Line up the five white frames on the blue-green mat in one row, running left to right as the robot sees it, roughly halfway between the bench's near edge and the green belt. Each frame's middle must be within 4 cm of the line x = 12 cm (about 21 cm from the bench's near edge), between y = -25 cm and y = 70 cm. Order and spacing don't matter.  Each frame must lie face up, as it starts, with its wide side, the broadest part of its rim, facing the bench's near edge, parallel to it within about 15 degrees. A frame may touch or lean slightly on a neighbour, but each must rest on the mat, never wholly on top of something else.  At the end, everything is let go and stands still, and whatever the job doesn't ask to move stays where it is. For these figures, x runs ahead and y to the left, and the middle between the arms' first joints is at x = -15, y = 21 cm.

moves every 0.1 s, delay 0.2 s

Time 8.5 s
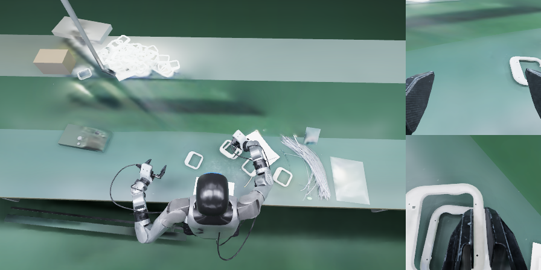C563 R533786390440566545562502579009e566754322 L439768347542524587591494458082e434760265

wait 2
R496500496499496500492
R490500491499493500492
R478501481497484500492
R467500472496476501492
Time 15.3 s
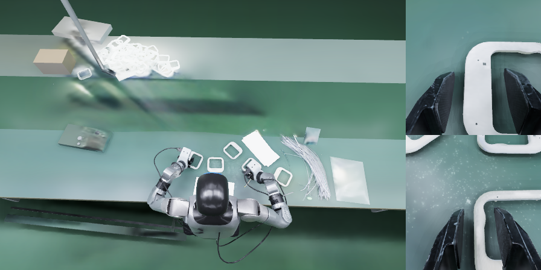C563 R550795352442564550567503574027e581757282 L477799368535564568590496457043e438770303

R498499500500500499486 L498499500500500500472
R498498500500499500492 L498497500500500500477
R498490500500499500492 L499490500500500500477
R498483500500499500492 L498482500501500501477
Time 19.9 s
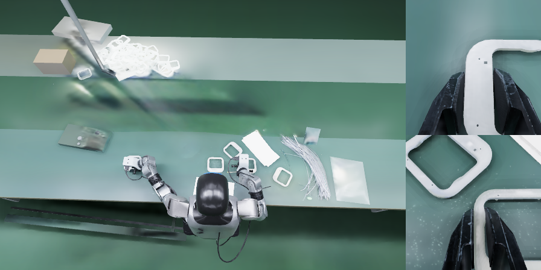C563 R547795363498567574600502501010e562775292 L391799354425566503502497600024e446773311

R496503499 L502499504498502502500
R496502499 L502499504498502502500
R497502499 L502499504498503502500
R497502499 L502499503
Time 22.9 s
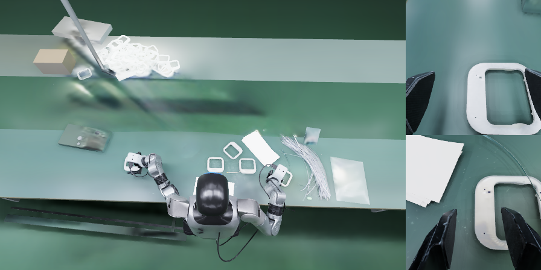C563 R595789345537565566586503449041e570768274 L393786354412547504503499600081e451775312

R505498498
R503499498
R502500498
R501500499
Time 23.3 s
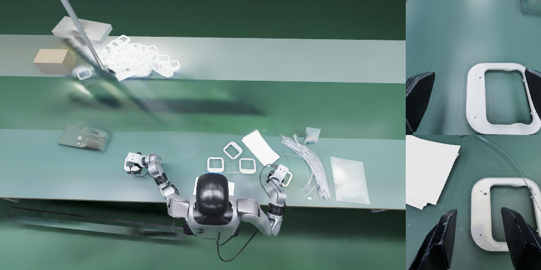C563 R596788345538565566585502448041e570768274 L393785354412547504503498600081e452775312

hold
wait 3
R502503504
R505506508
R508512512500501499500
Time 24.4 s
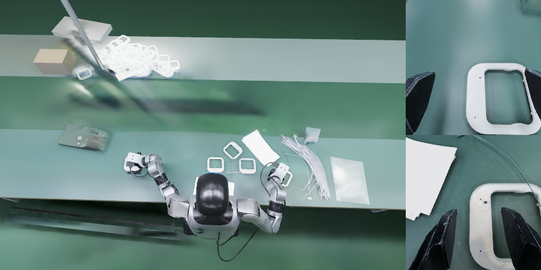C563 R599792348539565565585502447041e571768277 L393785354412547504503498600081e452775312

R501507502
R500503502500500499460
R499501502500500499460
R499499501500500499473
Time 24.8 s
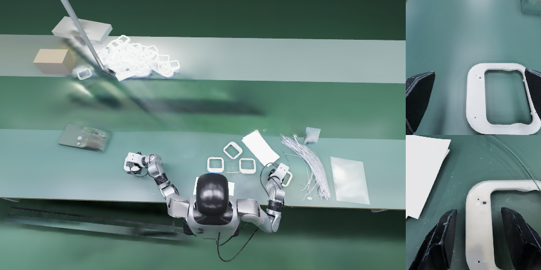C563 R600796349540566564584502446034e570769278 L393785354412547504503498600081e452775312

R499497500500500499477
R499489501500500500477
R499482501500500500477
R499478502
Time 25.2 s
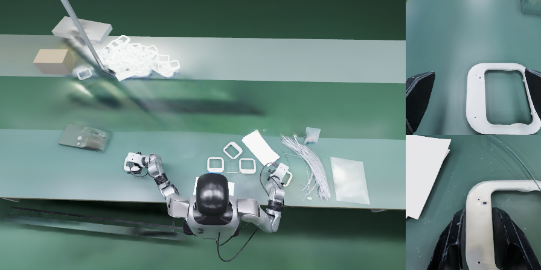C563 R600796349540566564584501446024e571769278 L393785354412547504503498600081e452775312

R499479501
R498487501
R498493502
R499497502
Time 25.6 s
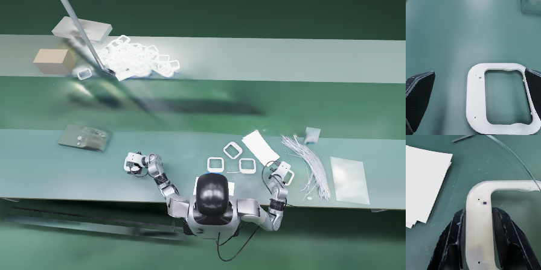C563 R601790349540566563584501446024e572768279 L393785354412547504503498600081e452775312

R499497502
R499497501
R499497501
R500498501
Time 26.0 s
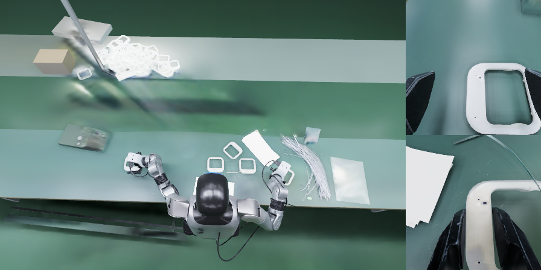C563 R600789349540566563584501446024e572768280 L393785354412547504503498600081e452775312

hold
hold
R492499500500495499490
R483499501500491499490
R462500501500480500490
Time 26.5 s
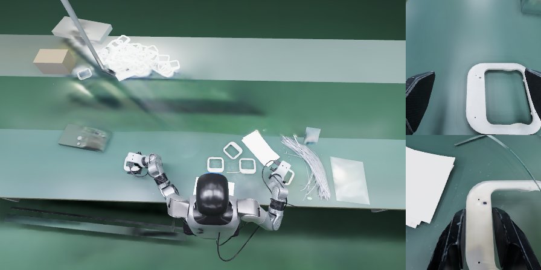C563 R600789349540566564584502446024e572768279 L393785354412547504503498600081e452775312

R445501501499472501490
R433501500499466500490
R428501501499464500490
R427502499499463500490
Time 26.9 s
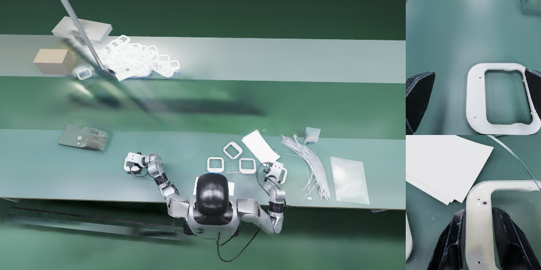C563 R587788350523566572595502468024e573766276 L393785354412547504503498600081e452775312

R427502499499463500490
R427503497499463500490
R427503497499463500490
R427503496498464500490
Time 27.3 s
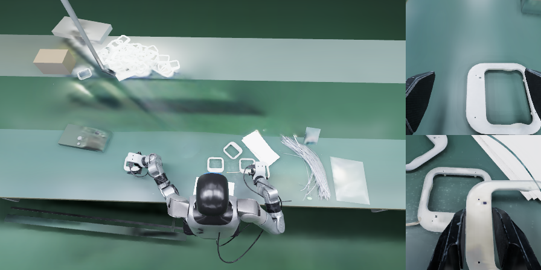C563 R561788352489566575599502513023e575764277 L393785354412547504503498600081e452775312

R427504495498464500490
R428506493497463499490
R430508492496463499490
R432510492496464498490
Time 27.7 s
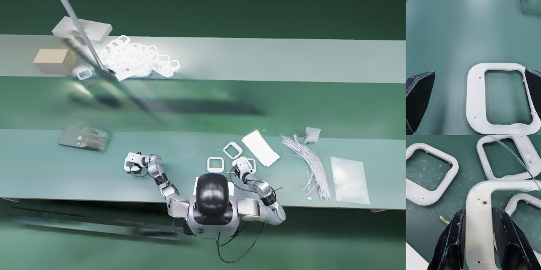C563 R534786353457564563583501555023e576763289 L393785354412547504503498600081e452775312

R433511491496465498490
R433511491496465497490
R433510493496465497490
R437511495497466497490
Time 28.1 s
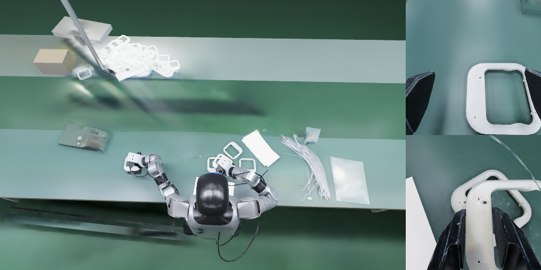C563 R508786352434566537550501587023e571763307 L393785354412547504503498600081e452775312

R442513495498468497490
R457518498499476497490
R468521499500482498490
R484520502500491498490
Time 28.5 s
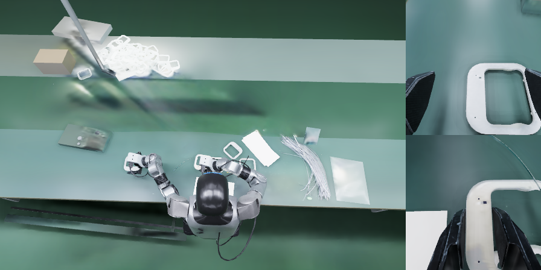C563 R485788350426567506511503599023e558759324 L393785354412547504503498600081e452775312

R492515503501496499490
R497509503
R496505502
R496502501502499501516
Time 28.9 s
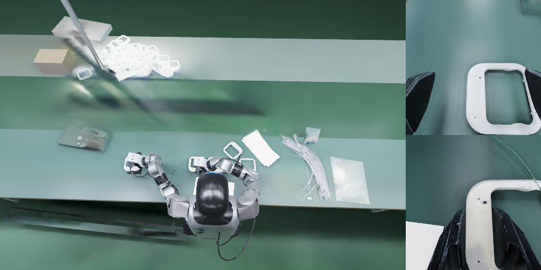C563 R479795350427569497500504600023e552759326 L393785354412547504503498600081e452775312

R497500501502499501516
R497499501501499500512
R497498502
R497498502
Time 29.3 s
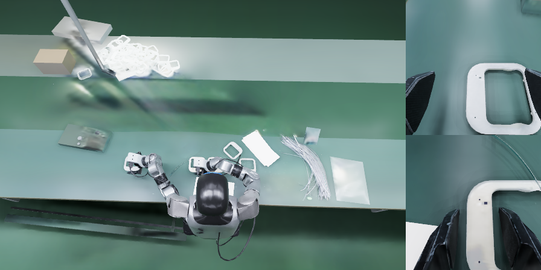C563 R479797350427568497499503600037e552760326 L393785354412547504503498600081e452775312

R497498501
R498498501
R498498501
hold
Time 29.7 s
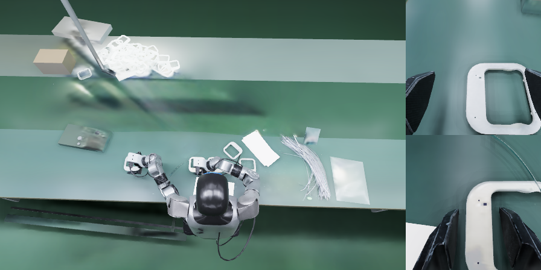C563 R479797350427569497499503600038e552760326 L393785354412547504503498600081e452775312

hold
hold
hold
R500494500
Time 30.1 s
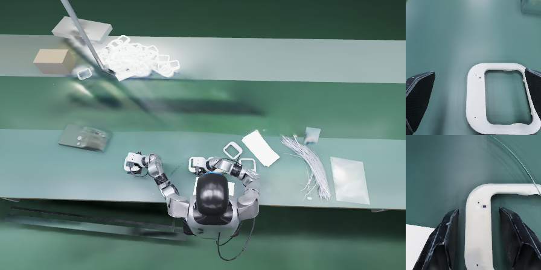C563 R478796350427569497499503600038e551759327 L393785354412547504503498600081e452775312

R500487500
R503480501500501501500
R506476502499503502500
R521482508499510502490
R534488514499516502490
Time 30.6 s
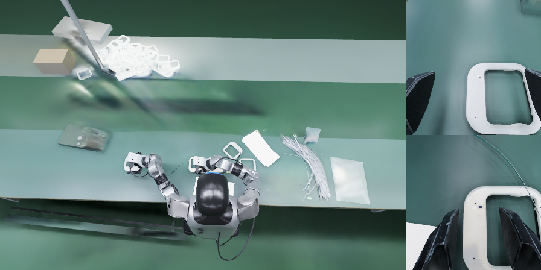C563 R480792351428569498500502600038e553758327 L393785354412547504503498600081e452775312

R546493519500522503494
R549493521500524503500
R551492523501525504500
R551493525501525503500
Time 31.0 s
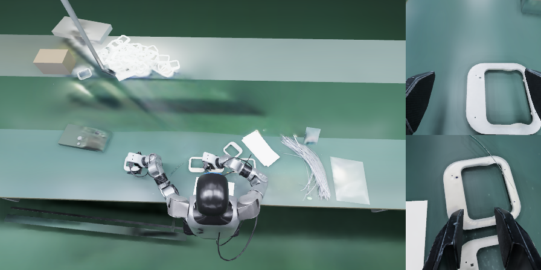C563 R494790357429569514521503598028e562758322 L393785354412547504503498600081e452775312

R552494525502525503500
R553493526502525503500
R549493524502523503500
R545493523502521503500e508503484
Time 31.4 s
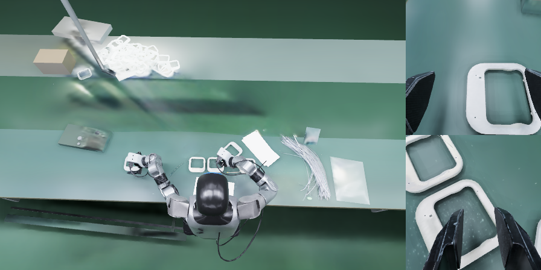C563 R514789365436568536551502586028e571758314 L393785354412547504503498600081e452775312

R534496517501516502500e504504489
R525498512501512501500
R514499507501506500500
R509501503500503499500
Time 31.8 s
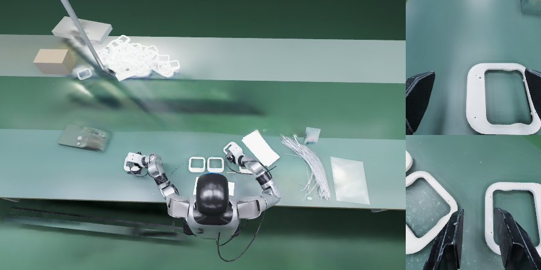C563 R528787372443565551569503573028e575758308 L393785354412547504503498600081e452775312

R505501501
R504500500
R504500500
R503500500
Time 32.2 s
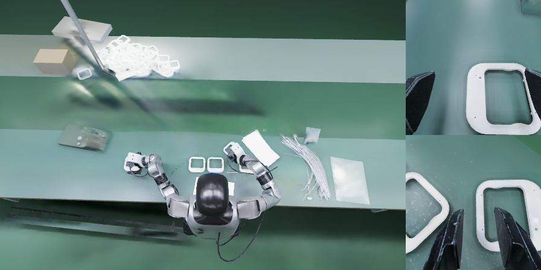C563 R530787373445565552571503571028e575759308 L393785354412547504503498600081e452775312

hold
hold
hold
hold
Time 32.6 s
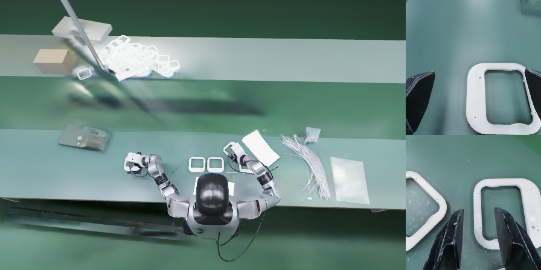C563 R531787373446565553571502570028e575758308 L393785354412547504503498600081e452775312

R497503503
R494507507
R490515511
R489521513
R492521510
R496519506
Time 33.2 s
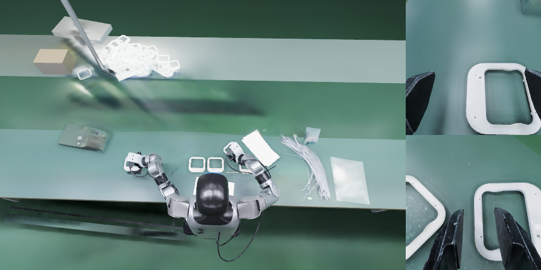C563 R528790375446565553571503570028e573760310 L393785354412547504503498600081e452775312

R498513502
R498509501
R498506500500499500472
R498504499500499500472
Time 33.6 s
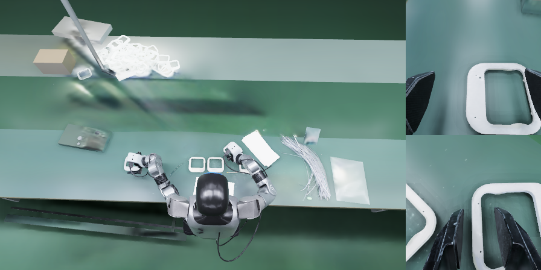C563 R527795378446565554572502569028e570762311 L393785354412547504503498600081e452775312

R498501499500499500487
R498499499499499500492
R498491499499499500492
R498483499499499500492
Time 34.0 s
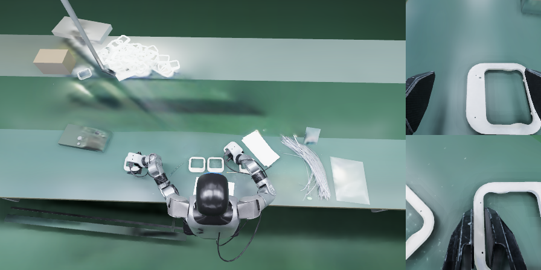C563 R527796378446565554572502570009e570762311 L393785354412547504503498600081e452775312

R497479499
R496480499
R497488499
R497493500
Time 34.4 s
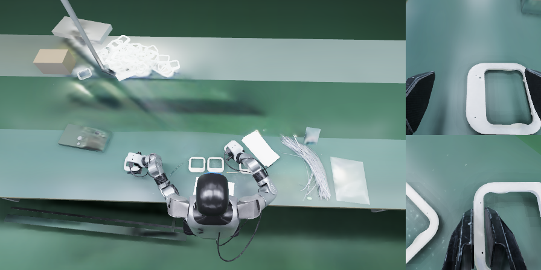C563 R527791378447566553571502570009e571760312 L393785354412547504503498600081e452775312

R498497500
R498497500
R498497500
R498498500
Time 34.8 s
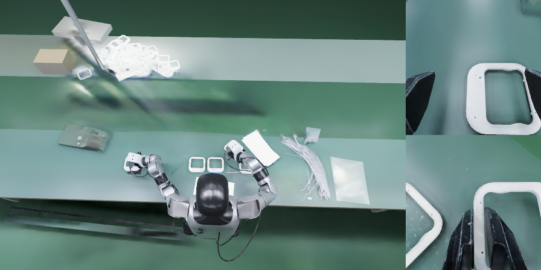C563 R527789377446566553571502570009e571760312 L393785354412547504503498600081e452775312

R499499501
hold
hold
hold
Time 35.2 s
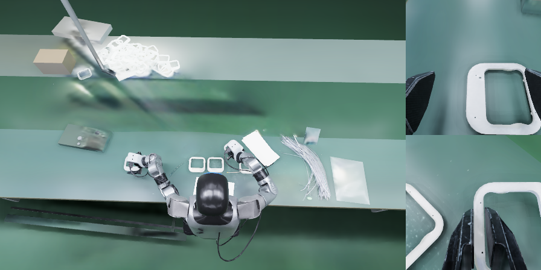C563 R527789378446566553571502570009e571759312 L393785354412547504503498600081e452775312

hold
R505501499500505500492
R511501499500509500492
R524500496500519500492
R533498495500526500492
R541497494500532500492
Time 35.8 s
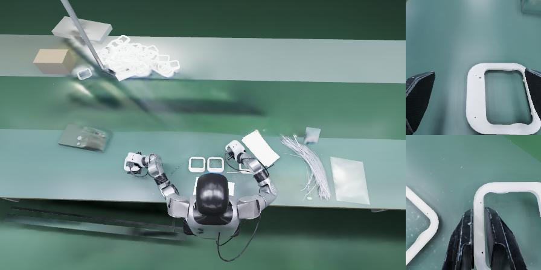C563 R530789377451566557577502564009e571761311 L393785354412547504503498600081e452775312

R544496495500534500492
R547496495500535500492
R548497494499535499492
R549499493499535499492
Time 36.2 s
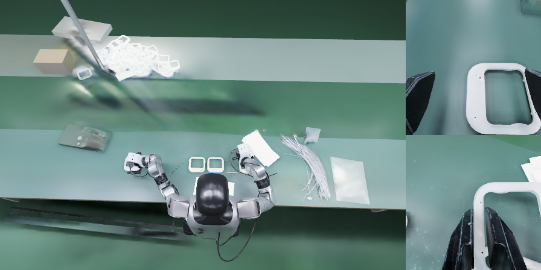C563 R544789376476566571595502530009e570767304 L393785354412547504503498600081e452775312

R549500491499535499492
R549501490498535499492
R547501490498535499492
R547502490498535499492
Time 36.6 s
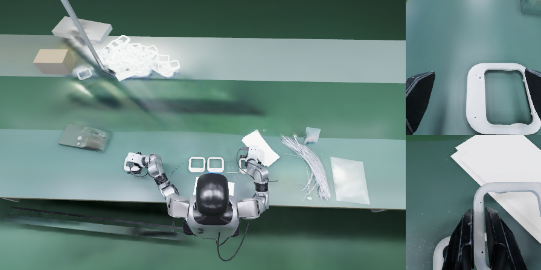C563 R562788373509566575599502486009e563772302 L393785354412547504503498600081e452775312

R547503490498535500492e491502505
R548503490498536499492e494499508
R546503490498536500492
R545503490498535500492
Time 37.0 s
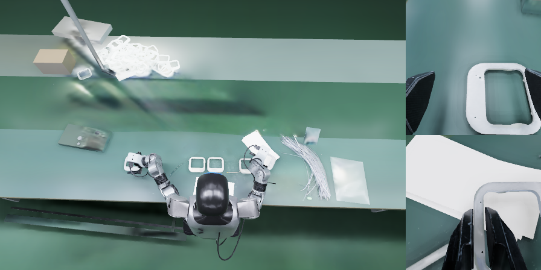C563 R579788370539567563584502446009e558774304 L393785354412547504503498600081e452775312

R546503489497535499492
R546503489497535499492
R546503489497536499492
R544504489497534499492
